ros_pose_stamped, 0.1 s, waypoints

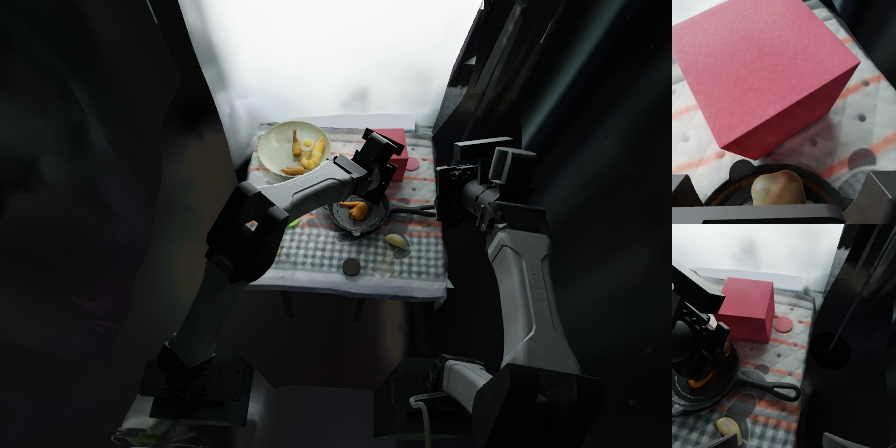R 336 -257 188, 75 16 -64, 21 -98 1, 73. L 456 -93 35, 61 -25 -75, -45 -89 -6, 40. Camera -102 -26 849, 49 1 -87, 5 -100 2
right_pose: {position: {x: 0.3360, y: -0.2575, z: 0.1879}, orientation: {x: -0.899, y: -0.098, z: -0.424, w: 0.040}}
right_gripper: {position: 0.0727}
left_pose: {position: {x: 0.4561, y: -0.0930, z: 0.0353}, orientation: {x: 0.909, y: -0.225, z: 0.347, w: 0.055}}
left_gripper: {position: 0.0400}

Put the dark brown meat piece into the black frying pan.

right_pose: {position: {x: 0.3181, y: -0.2427, z: 0.1294}, orientation: {x: -0.858, y: -0.277, z: -0.413, w: 0.131}}
left_pose: {position: {x: 0.4525, y: -0.0869, z: 0.0310}, orientation: {x: 0.912, y: -0.228, z: 0.338, w: 0.052}}
left_gripper: {position: 0.0386}
